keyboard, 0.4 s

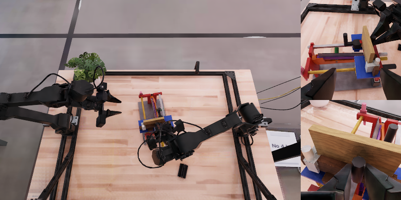R 23 858 280, -45 51 73, 85 0 52, 13. L -142 748 326, 85 53 5, 7 -1 -100, 45. Camera 1029, -1 90 43, 100 1 0

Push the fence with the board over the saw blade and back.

R> a2 f1 w10 x13
